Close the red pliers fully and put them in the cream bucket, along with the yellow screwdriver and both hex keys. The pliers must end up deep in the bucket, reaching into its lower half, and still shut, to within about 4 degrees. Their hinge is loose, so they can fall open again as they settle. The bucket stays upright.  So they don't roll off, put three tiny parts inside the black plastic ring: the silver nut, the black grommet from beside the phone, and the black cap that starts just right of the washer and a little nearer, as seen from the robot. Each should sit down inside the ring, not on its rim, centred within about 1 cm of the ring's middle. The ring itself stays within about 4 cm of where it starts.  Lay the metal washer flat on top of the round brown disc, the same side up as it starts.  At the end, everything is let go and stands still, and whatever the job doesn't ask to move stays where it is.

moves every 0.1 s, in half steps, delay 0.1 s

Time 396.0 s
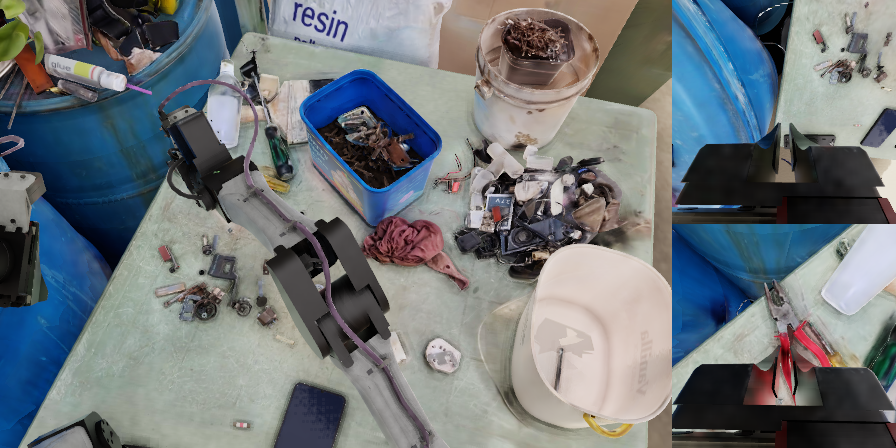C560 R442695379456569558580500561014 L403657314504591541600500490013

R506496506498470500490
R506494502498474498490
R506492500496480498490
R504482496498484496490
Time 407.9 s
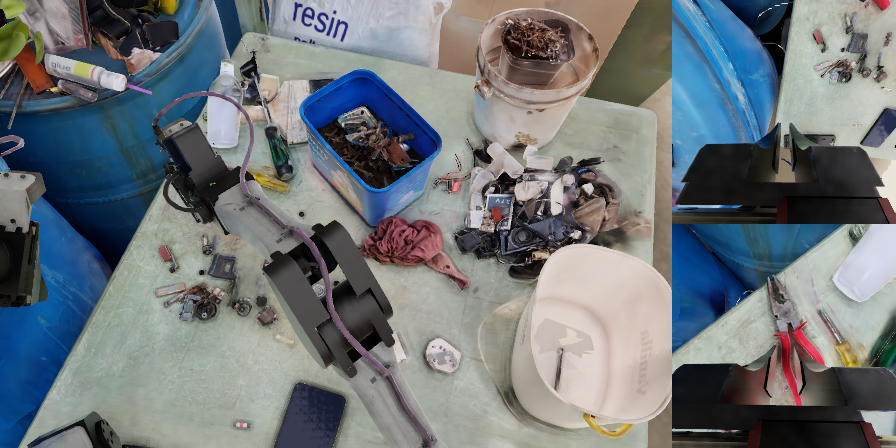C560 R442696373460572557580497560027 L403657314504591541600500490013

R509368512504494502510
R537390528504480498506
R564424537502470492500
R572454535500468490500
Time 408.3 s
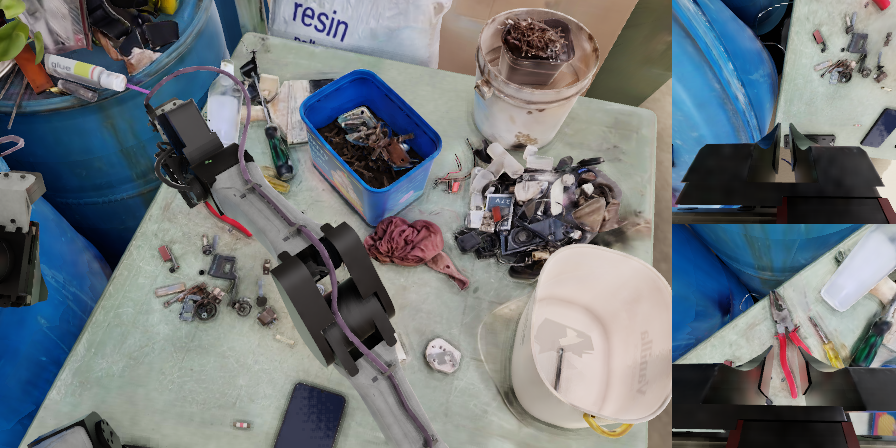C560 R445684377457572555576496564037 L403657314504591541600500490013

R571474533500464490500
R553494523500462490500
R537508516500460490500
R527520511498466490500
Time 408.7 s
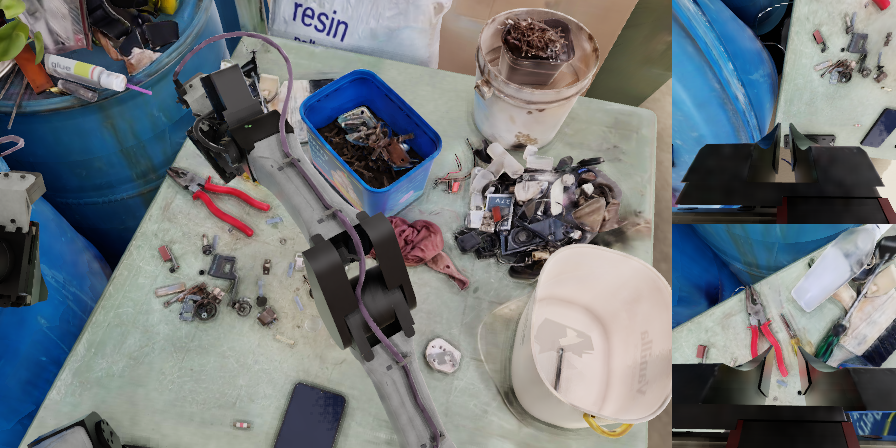C560 R456679384453572551568492573037 L403657314504591541600500490013

R522534507496470490500
R518542503496474492500
R514542501496478492500
R512536503496480494500
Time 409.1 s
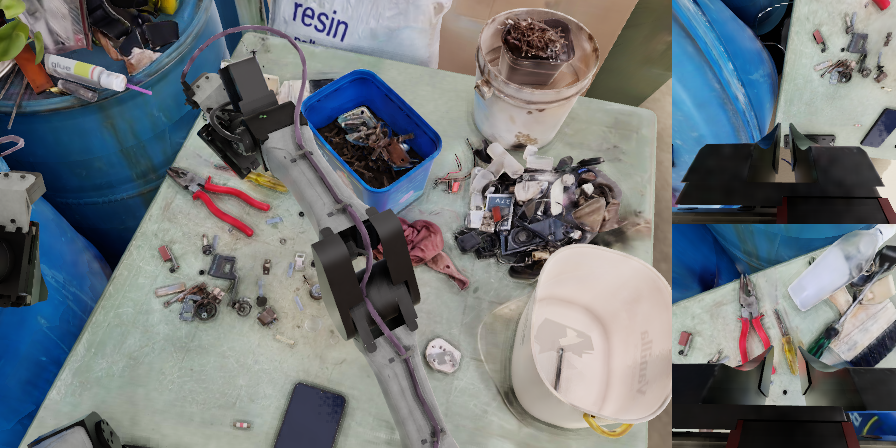C560 R459682385451573546560490579037 L403657314504591541600500490013

R512534503496482494500
R512532505498484496500
R514528505498486496500
R508522504498490498500
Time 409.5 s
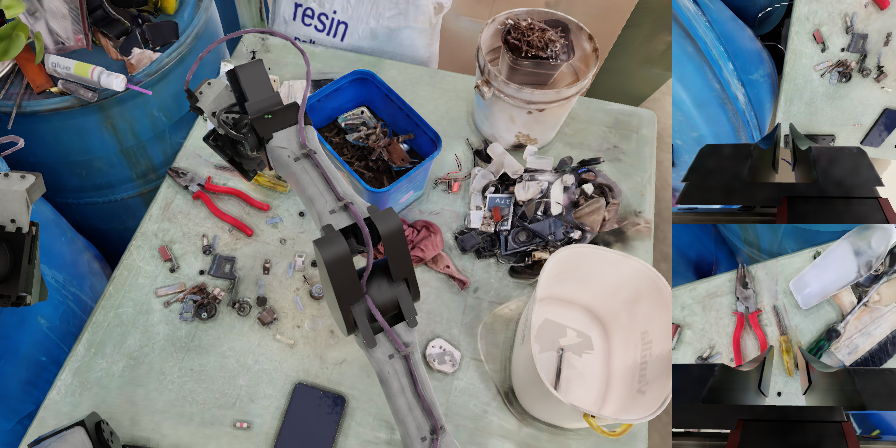C560 R460684386450574544555489582037 L403657314504591541600500490013

R502520502498494498500
R500518500
R500516500
R500516500
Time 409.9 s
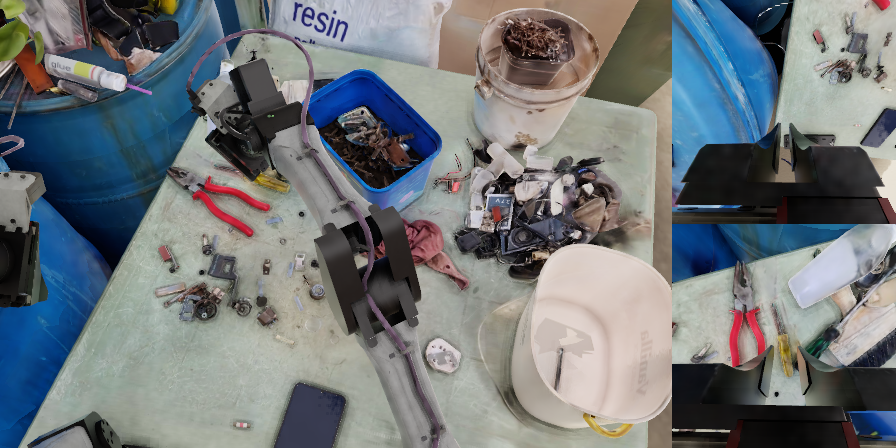C560 R461685386450575544555488583037 L403657314504591541600500490013

R500516500
R500516500
R500516500
R500516500
R500512502
R500502502
R500494502
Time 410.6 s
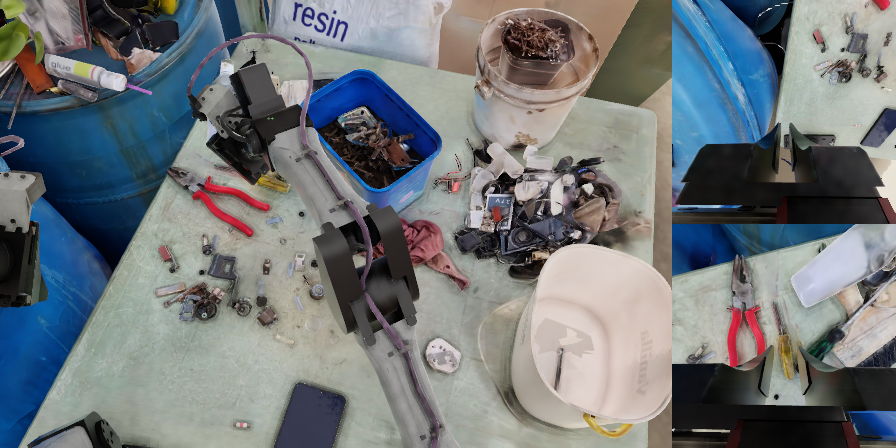C560 R461688386450575542553489584037 L403657314504591541600500490013

R500492502
R502494500
R502494500
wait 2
R502496500
hold
R502496500
R504516500
R508554500
R510574498
R508560500
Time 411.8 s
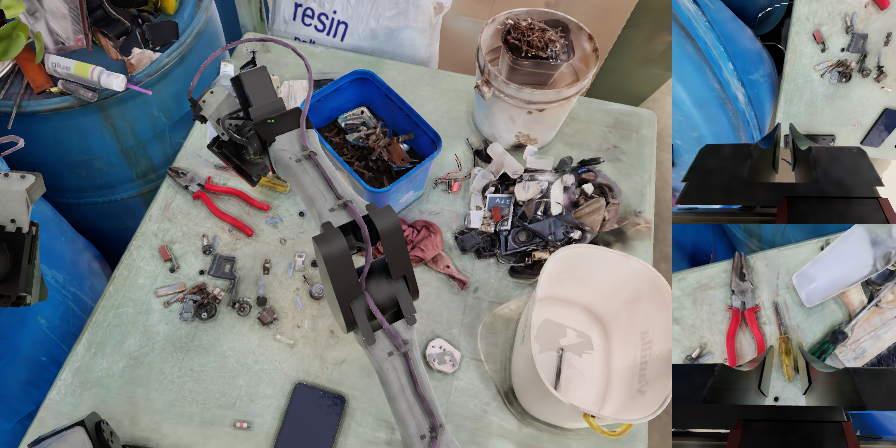C560 R462694384450577539553491584037 L403657314504591541600500490013

R499520512508500504500
R495502514508500504500
R496504508506500502500
R498504506
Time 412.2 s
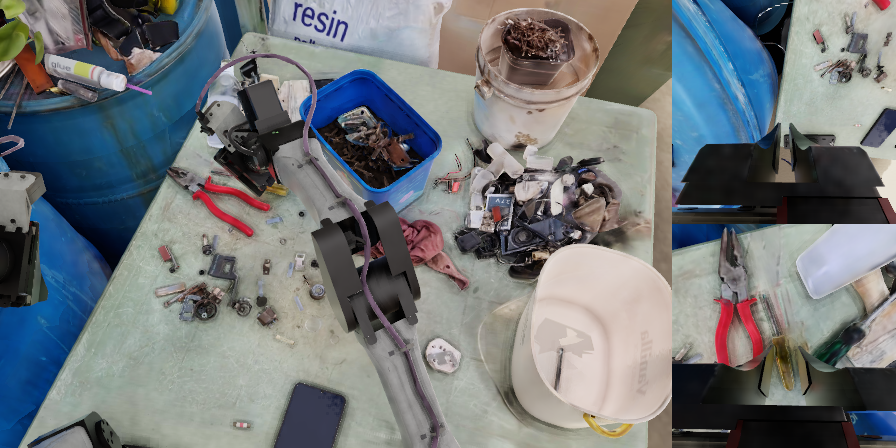C560 R462696385450576540553490584037 L403657314504591541600500490013

R498504506
R498504506
R498504506
R498504506
R498504506
R498504506
R498504506
R498504504
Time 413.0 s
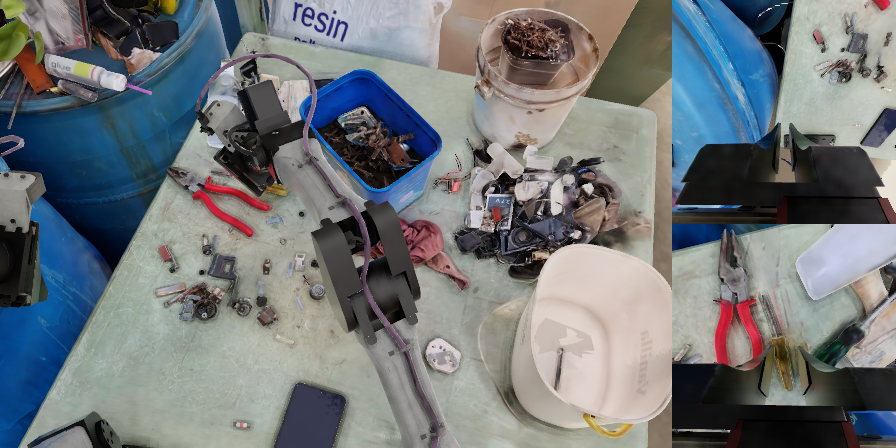C560 R462696386449576541553490584037 L403657314504591541600500490013

R500504502
R502504498
R502506496
R502506496
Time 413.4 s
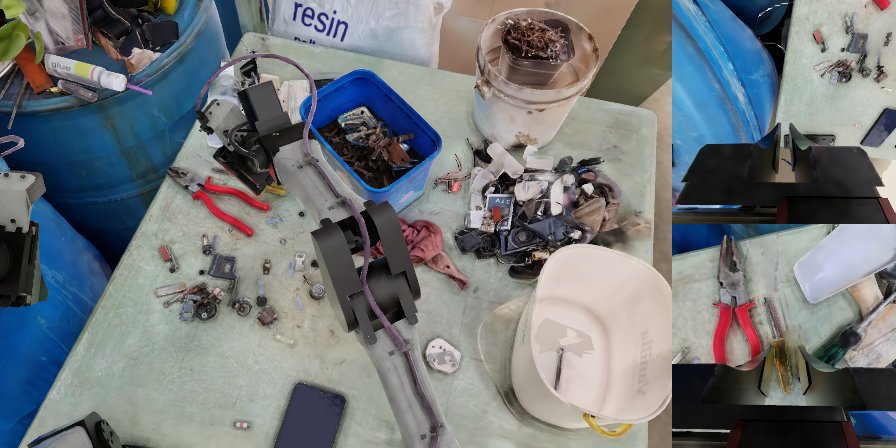C560 R461696386448574542553489584037 L403657314504591541600500490013

R502504492498502498463
R501504488498502498463
R500504490498502498481
R503504488496502498481
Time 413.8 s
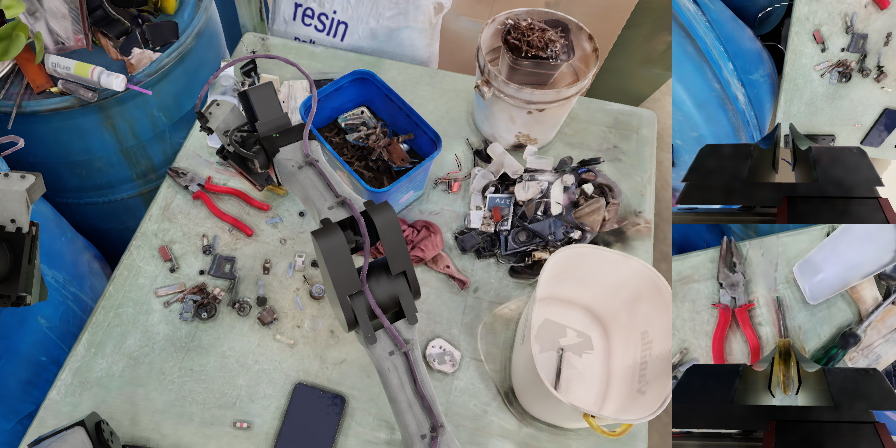C560 R461696387448574543553488584020 L403657314504591541600500490013

R503504486496502498481
R503504486
R503504486496502498490
R503504484494502496490
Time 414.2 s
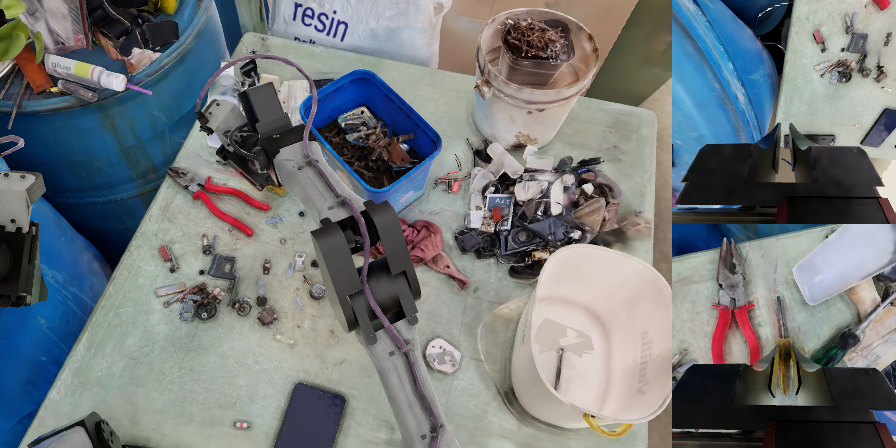C560 R461696387448573543553488584020 L403657314504591541600500490013

R503504484494502496490
R503504484494502496490
R503504484494502496490
R503504484494502496490
R503504484494502496490
R507504486494502496490
R509504488494502496490
R507472482494502496490
R503440476494502496490
R505408470494504496490
R505376470
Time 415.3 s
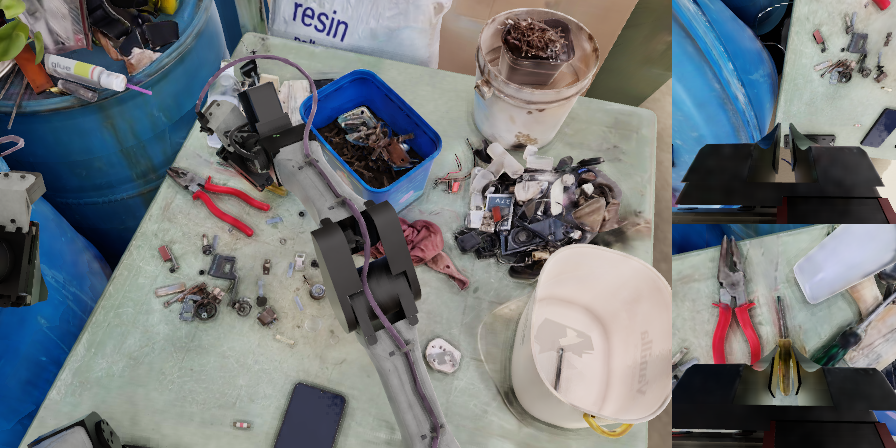C560 R462696385450576541553490584020 L403657314504591541600500490013

R514344461502512500490
R505350476508512504490
R512338467512518505490
R525348445508524502490
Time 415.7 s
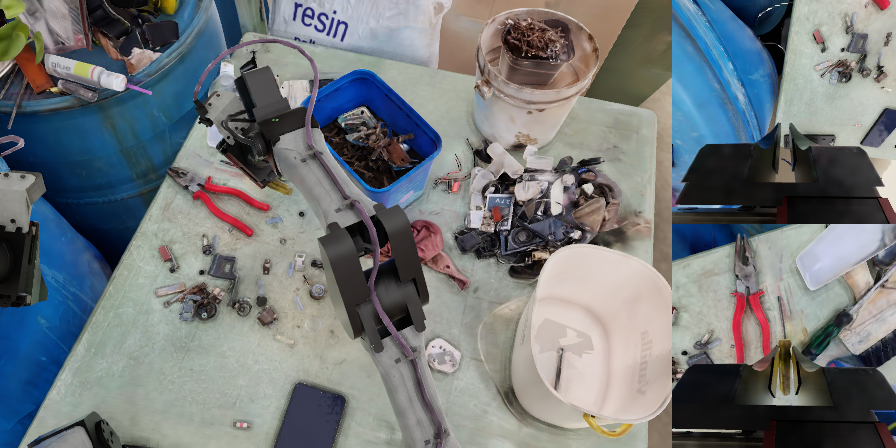C560 R465682381453578542557490582020 L403657314504591541600500490013

R542360420504530500490
R552374420504532500490
R555384435506530502490
R557400447506530502490
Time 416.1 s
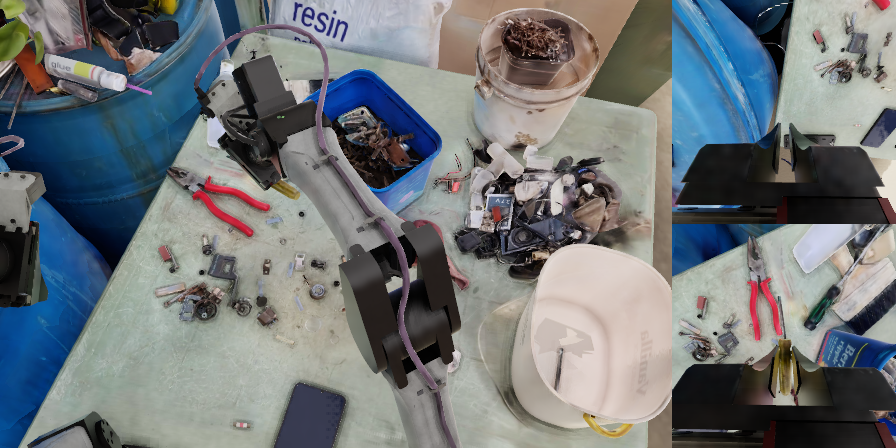C560 R472668368460579546566490574020 L403657314504591541600500490013

R544426462506524502490
R550440460504524502490
R558444457506524502490
R570440449506526502490
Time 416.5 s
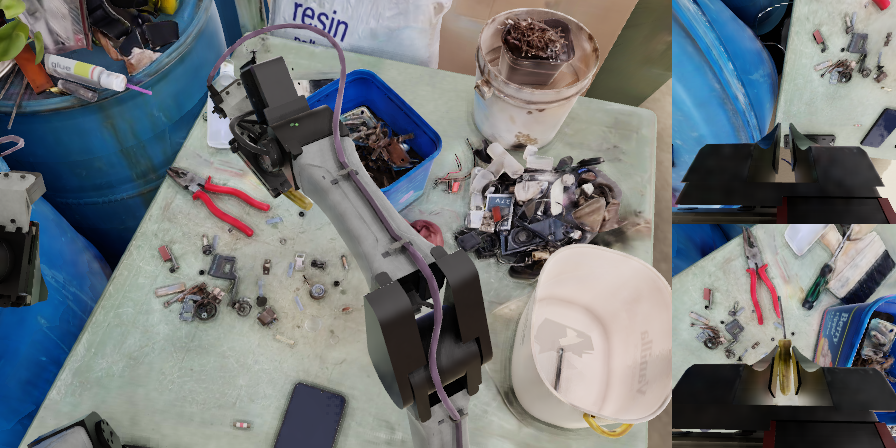C560 R479665360466581547572491568020 L403657314504591541600500490013

R560432467510522504490
R561430471512524505490
R566440465510526504490
R574448451508526502490
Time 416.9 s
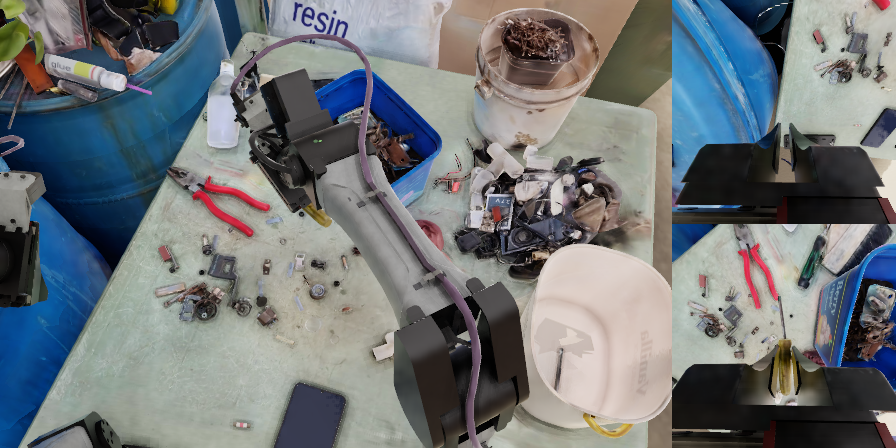C560 R488661352471582549578491562020 L403657314504591541600500490013

R560448467508522502490
R560446467510522502490
R564450463508524502490
R577454448506526502490
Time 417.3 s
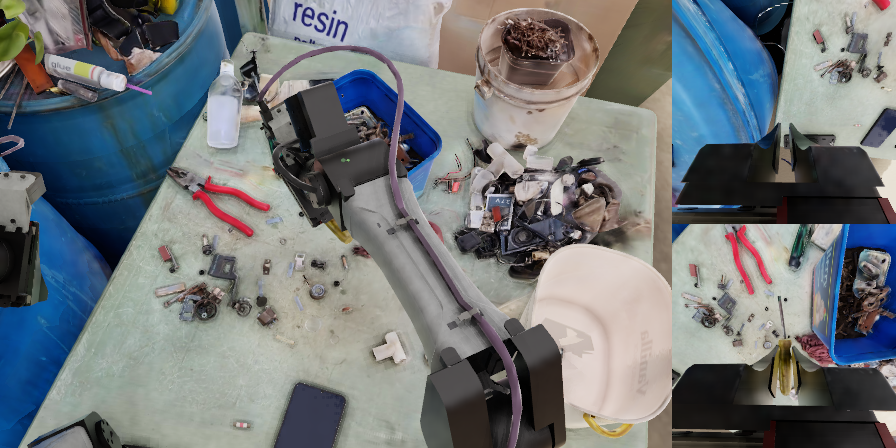C560 R496658345475582551583491555020 L403657314504591541600500490013

R562452463508522502490
R560452461508522502490
R562458457506522502490
R575462443504524500490
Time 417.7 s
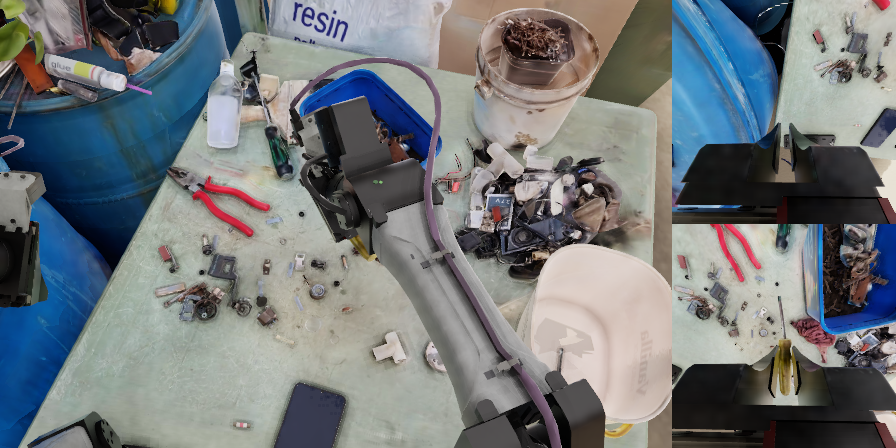C560 R505655339480582553588491547020 L403657314504591541600500490013

R562462457504522500490
R560460457506522500490
R564464453504522500490
R577468440502524500490
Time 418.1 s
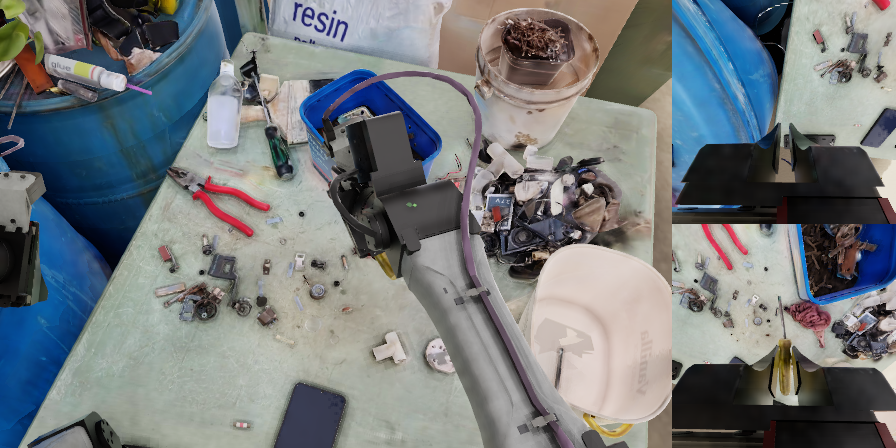C560 R514653332485583554592491539020 L403657314504591541600500490013

R562466453504520500490
R556466451504516500490
R557470445502514500490
R565472435500514502490
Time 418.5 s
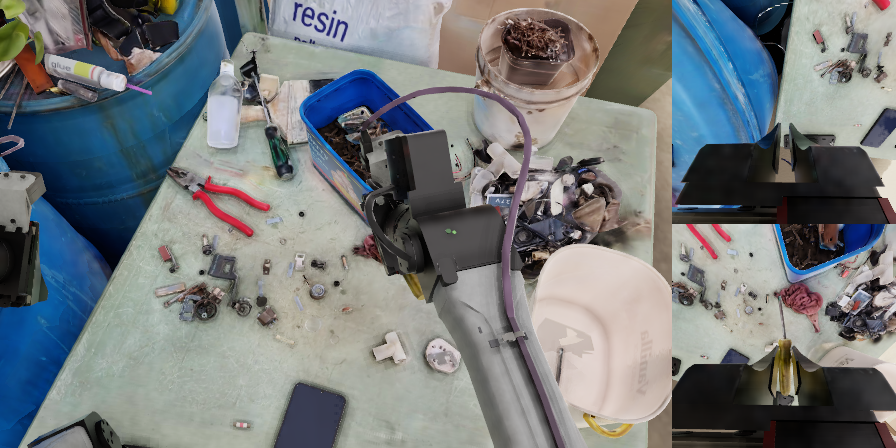C560 R524651324490583555595491530020 L403657314504591541600500490013

R571468431502514502490
R569468433502514502490
R567472433500512502490
R542478450500506502490
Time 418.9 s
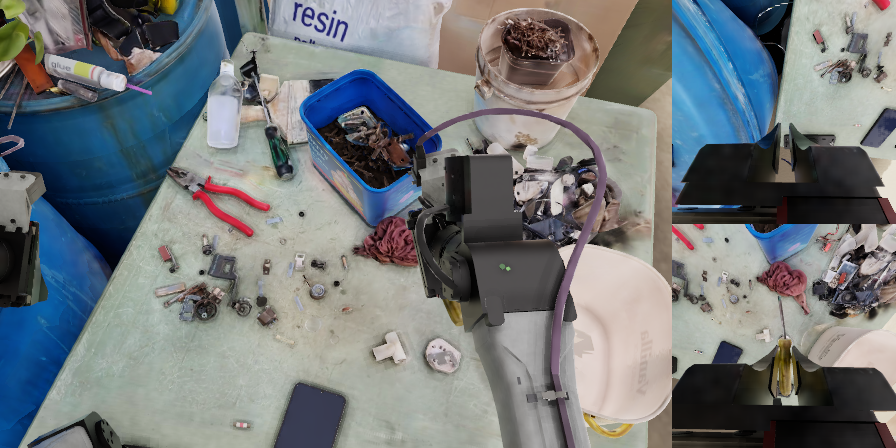C560 R537648316497583556598491518020 L403657314504591541600500490013

R544482456500506502490
R552482458500508502490
R570478455500512502490
R548478464502506502490
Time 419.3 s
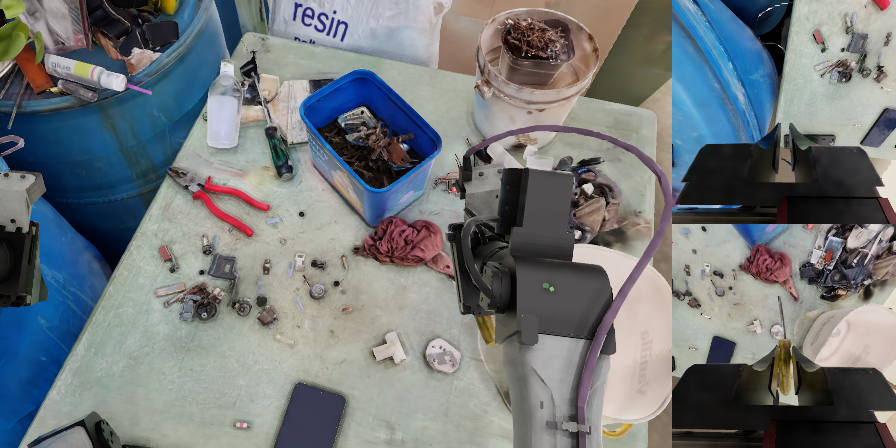C560 R548648310502585553599492508020 L403657314504591541600500490013

R545474472504504500490
R553470480508504500490
R573466481508510500490
R555464491508504498490
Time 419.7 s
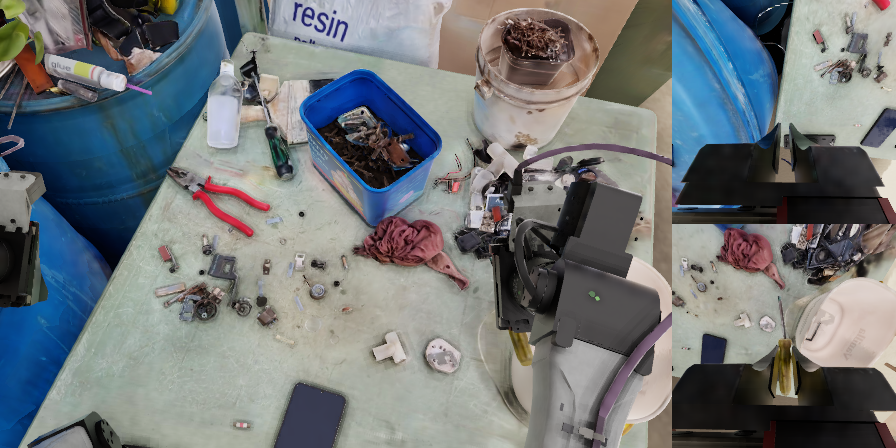C560 R559648305506586550600494499020 L403657314504591541600500490013

R552468500506502498490
R558474503506504500490
R578474502506510500490
R558474503506506498490
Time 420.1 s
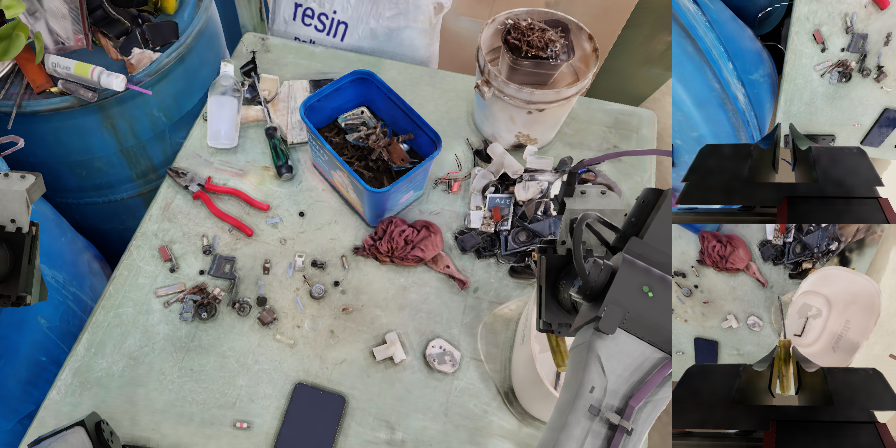C560 R570647304509587549599494491020 L403657314504591541600500490013

R556474507508504498490
R564476509508506498490
R582478508506512498490
R562478511506508496490
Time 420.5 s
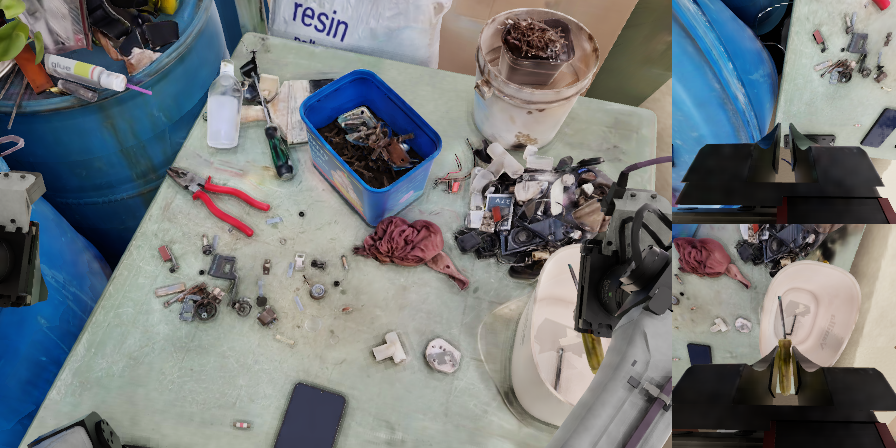C560 R581648303512588546599496484020 L403657314504591541600500490013

R546502510506512496490
R538524508506518494490
R546548506506526494490
R542538504504524492490
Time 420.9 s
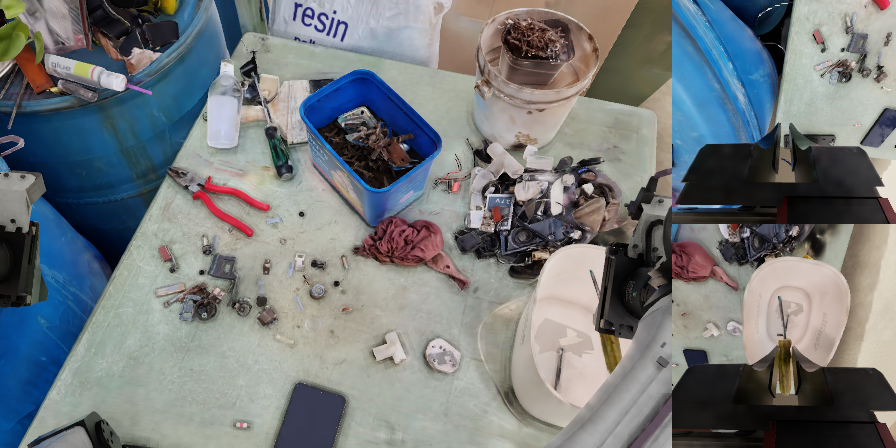C560 R585654302512589543597498478020 L403657314504591541600500490013

R538536510507520488490
R533542516509516486490
R527562515509516488490
R525536515509514488490
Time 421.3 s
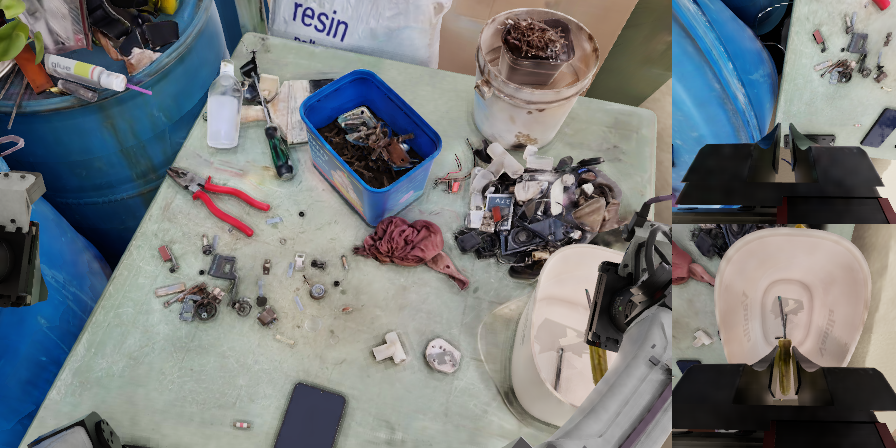C560 R586667301513591539596499471020 L403657314504591541600500490013

R529530521513510485490
R531534525515506483490
R525554519513504487490
R525534519513504487490
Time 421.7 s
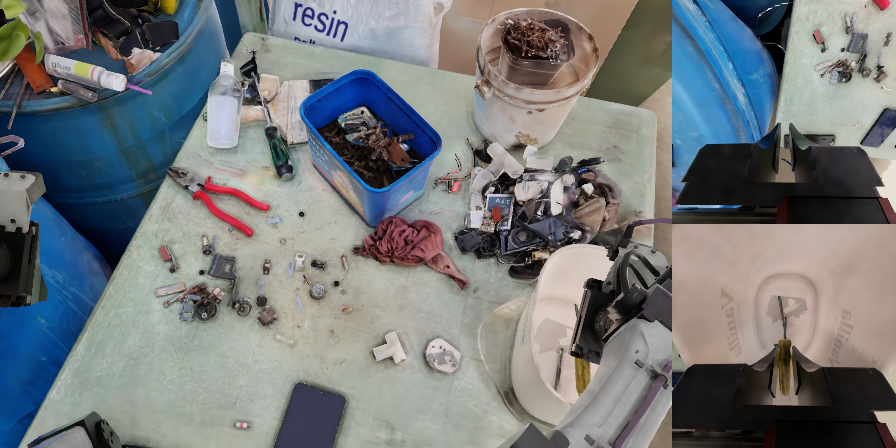C560 R586678300515591539595498468020 L403657314504591541600500490013

R531522525513504485490
R531518527513504485490
R527524523511504488490
R525524519508504490490
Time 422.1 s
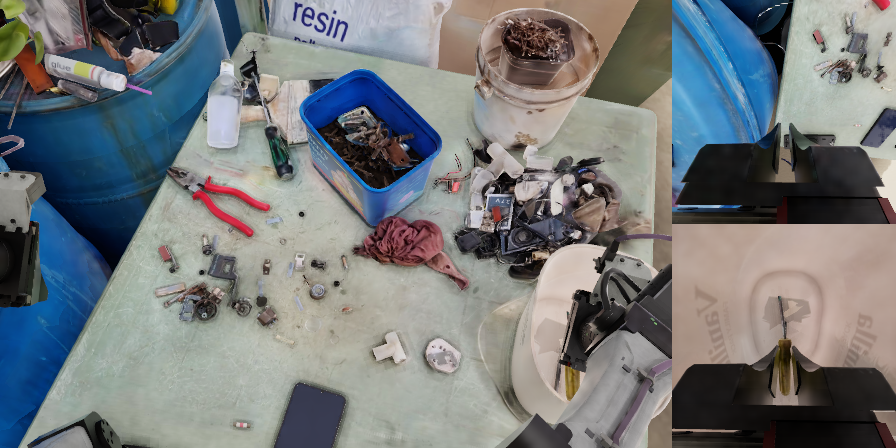C560 R586685301517590540595497468020 L403657314504591541600500490013

R525516521508504490490
R525508521508504490490
R523504519508504490490
R521504517508504490490
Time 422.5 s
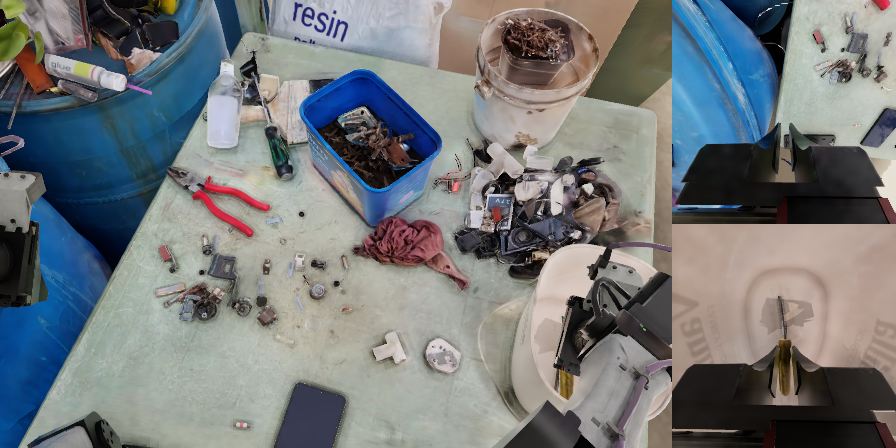C560 R587689301518590541594496467020 L403657314504591541600500490013

R519506515506502492490
R519504515506502492490
R519496519508500492490
R517490519508498492490
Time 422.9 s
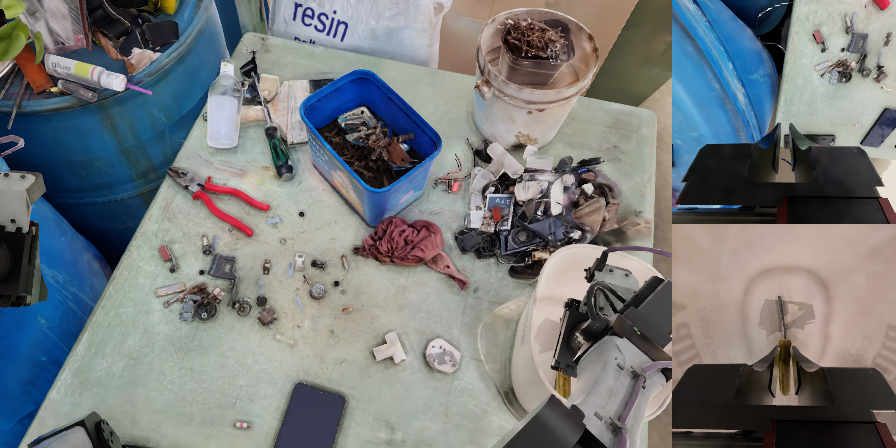C560 R587692301518589541594496467020 L403657314504591541600500490013

R515488519508498492490
R513488519508498494490
R513488517508498494490
R513488517506498494490
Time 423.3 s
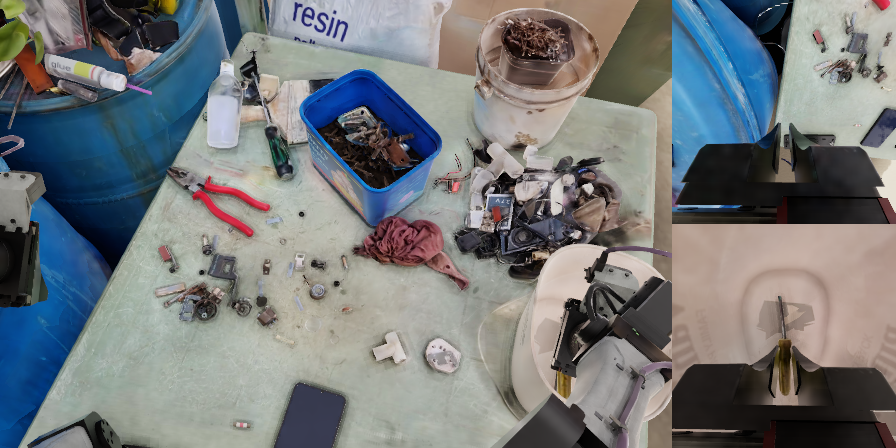C560 R587692302519589542594496467020 L403657314504591541600500490013

R513488517506498494490
R513488517506498494490
R513488517508498494490
R513488517508498494490
R513488517506498494490
R511488517506498494490
R511488517506498494490
R513488517506498494490
R513488515506498494490
R513488515506498494514
R513488515506498494512
R513488517506498494511
R513488517506498494500
R511488515506498496500
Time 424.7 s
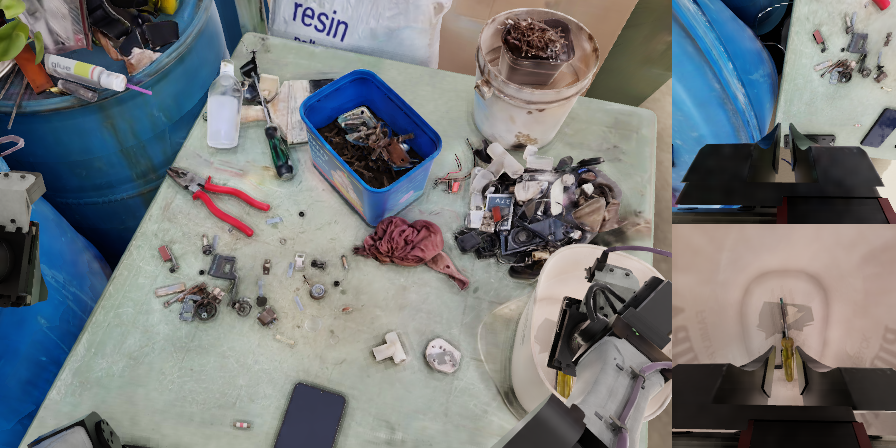C560 R588692302519589542594495467031 L403657314504591541600500490013

R511488513506498496500
R509490514506498496500
R509490514506498496500
R509490514506498496500
R509490514506498496500
R507490514506498496500
R507490514506498496500
R507490512506498496500
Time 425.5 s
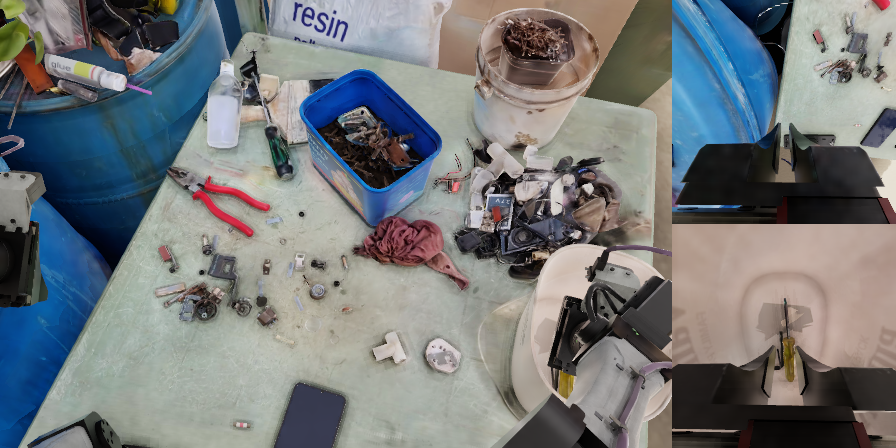C560 R588692302519589542594495467031 L403657314504591541600500490013

R507490512504498498500
R507490512
R507490512504498498500
R507490512504498496500
R507488512506498496500
R507488512506498496500
R508440510
R506390510504498498500
R504346510506494498514
R496326504508490498514
R476336491506482504508
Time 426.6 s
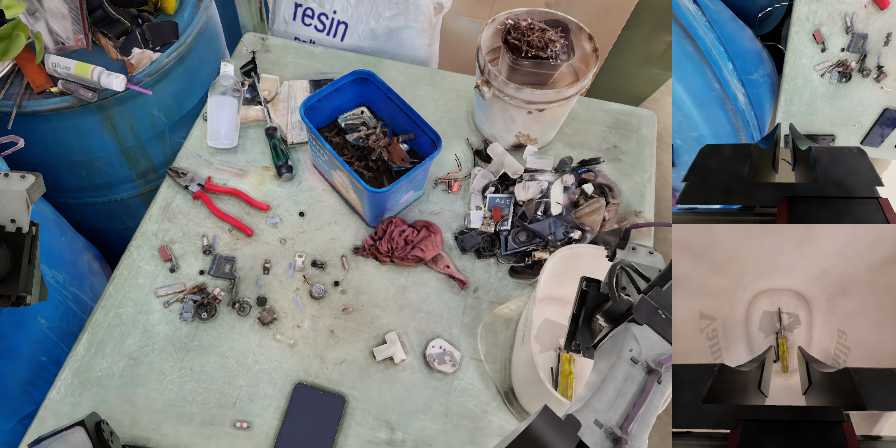C560 R592673307523585547595492469045 L403657314504591541600500490013

R465352480502474510500
R423376476502464510538
R381400478504456510538
R359446473501462512522
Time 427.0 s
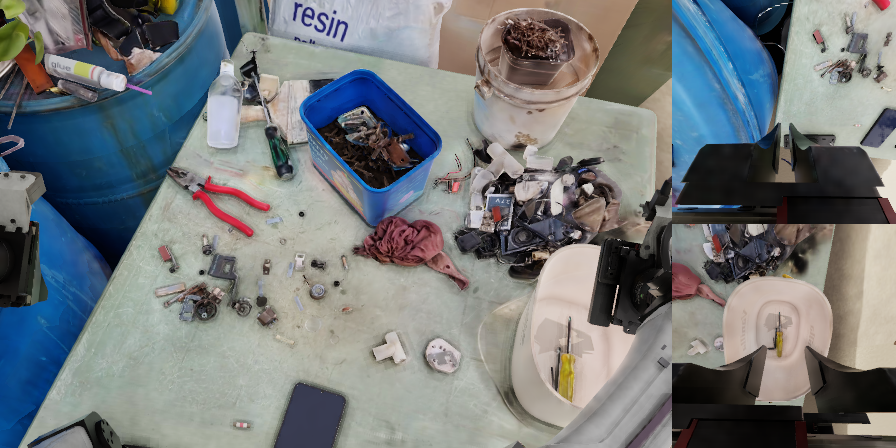C560 R588652306517584552598493481082 L403657314504591541600500490013

R359468477502470510500
R375482478504482510500
R407500478500490510500
R415504484500492508500
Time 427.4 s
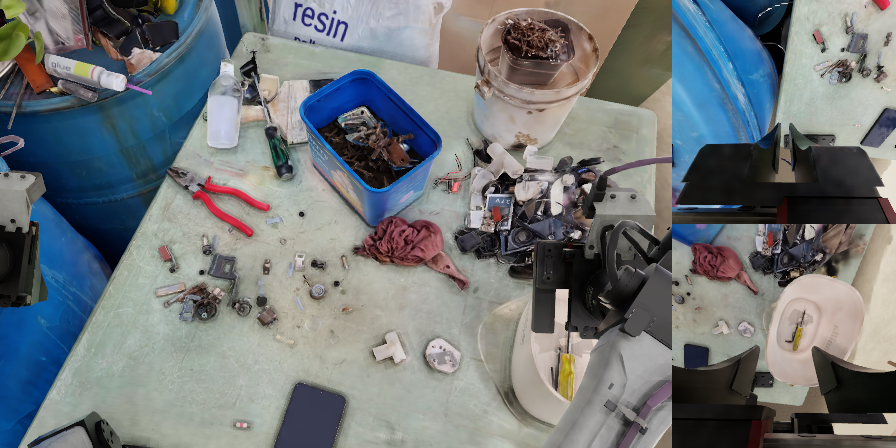C560 R570648305506583556600494497083 L403657314504591541600500490013

R414500492504490504500
R406498496506488500500
R412496502508490500500
R417498510508492500500
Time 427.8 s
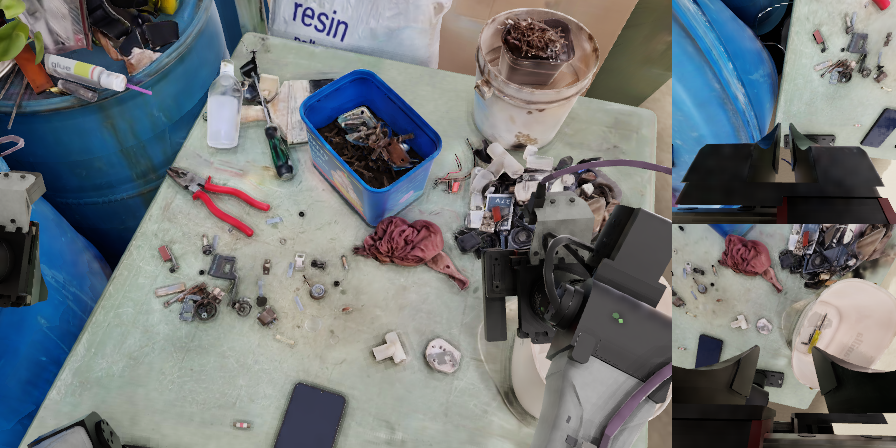C560 R555649305498582557600496508083 L403657314504591541600500490013

R423502520510494500500
R447498520510500500500
R453496530514502499500
R450498540516500499500
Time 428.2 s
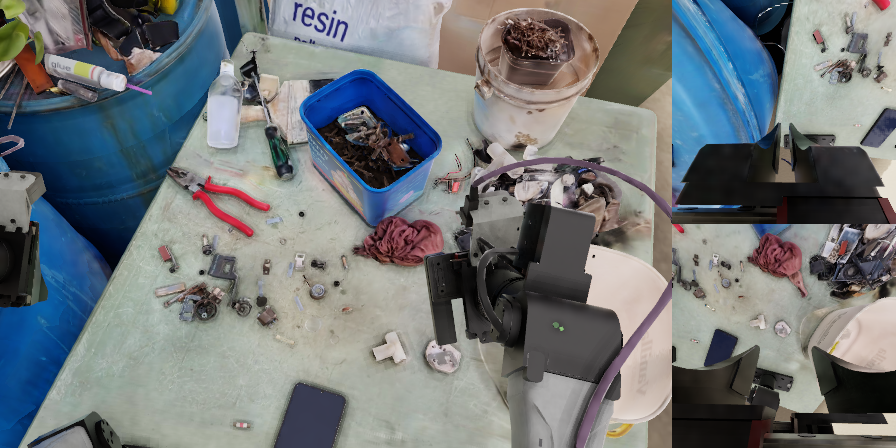C560 R543652307492583556599498517083 L403657314504591541600500490013

R436504549516494501500
R452498544514498501500
R456500552514500501500
R451506558514498503500
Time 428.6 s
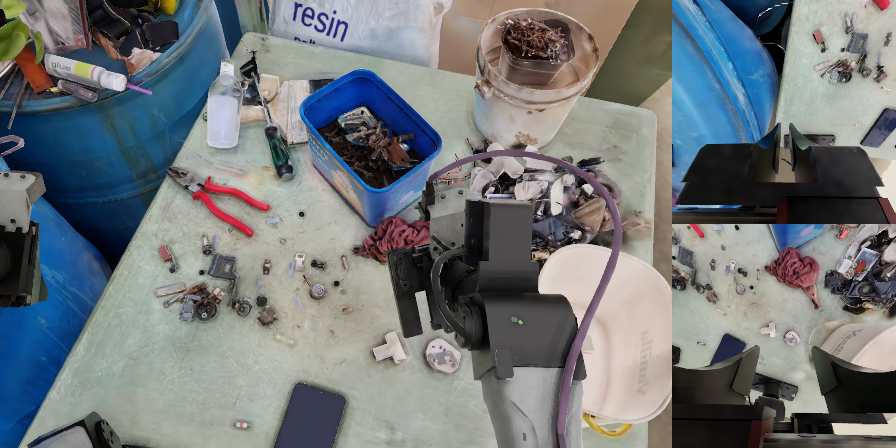C560 R532654312487581557597498525083 L403657314504591541600500490013

R439512565514492503500
R453506556514496503500
R451502560516496503500
R447500562518494503500
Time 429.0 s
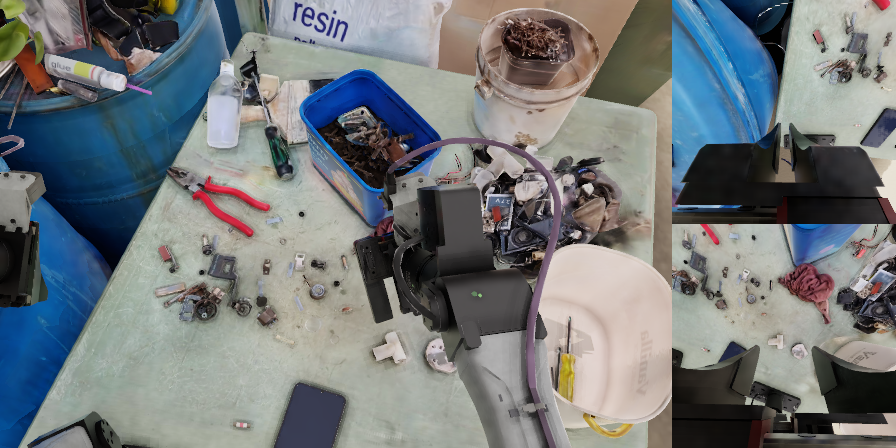C560 R523658318482580557595499532083 L403657314504591541600500490013

R435506567516490505500
R449504556514494505500
R447502558516494505500
R441498561518490507500
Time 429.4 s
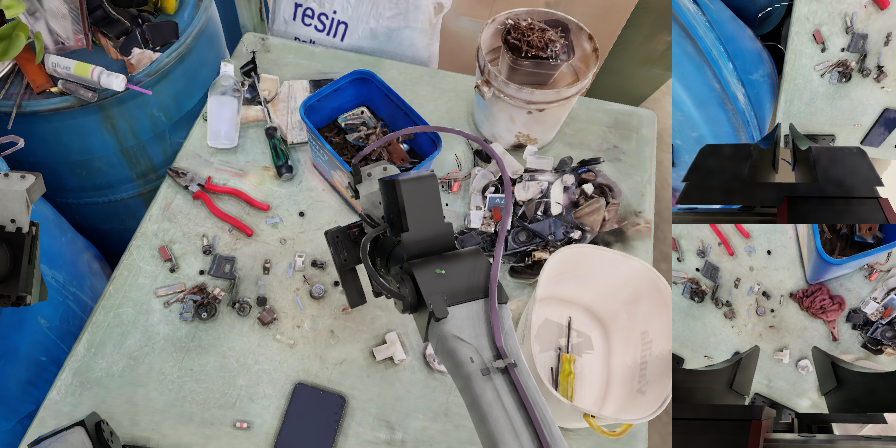C560 R514661325476579557592499539083 L403657314504591541600500490013

R427502567516486507500
R439498559516490507500
R435488561518488509500
R429480569522486511500
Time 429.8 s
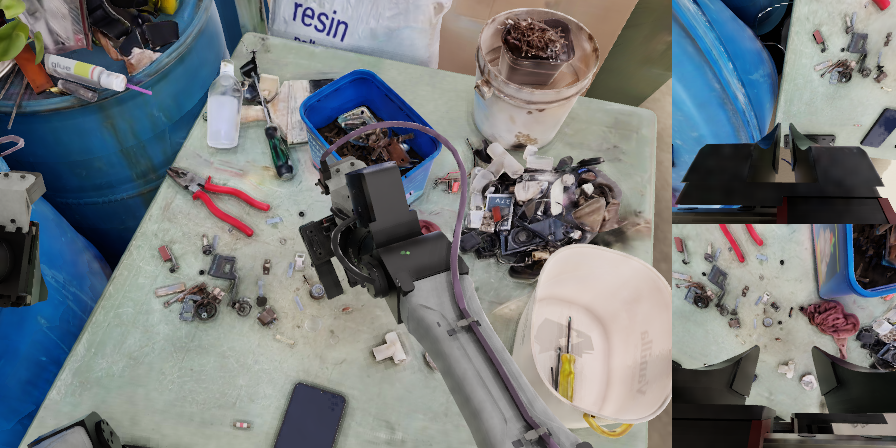C560 R506667330472579555589499546083 L403657314504591541600500490013

R416482576522480511500
R425478565520482511500
R423476564520480511500
R419474566521478513500
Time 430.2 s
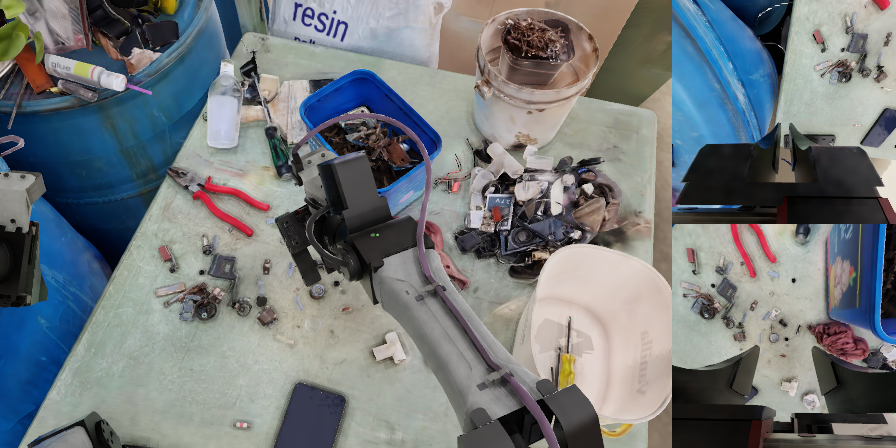C560 R497670337467577554585500553083 L403657314504591541600500490013

R408480574521474513500
R423480560520476511500
R423480560518478511500
R419478564518478511500
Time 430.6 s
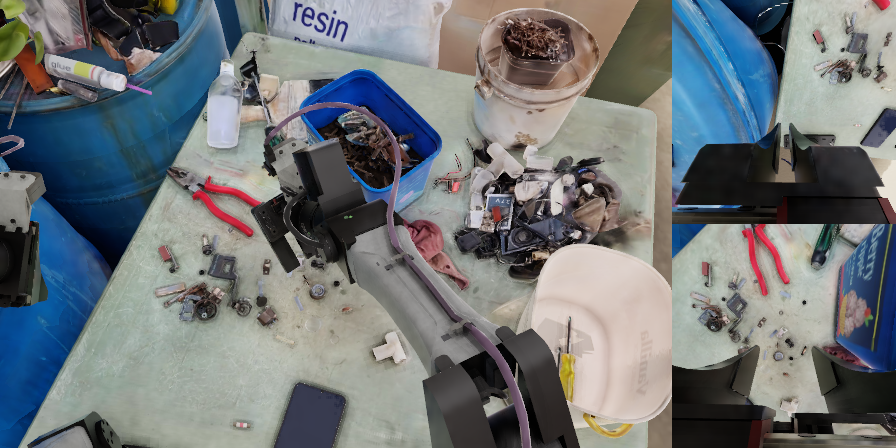C560 R487673344460575552579500561083 L403657314504591541600500490013

R407482572517476513500
R423484556518480511500
R423486554516480511500
R419486558515478513500
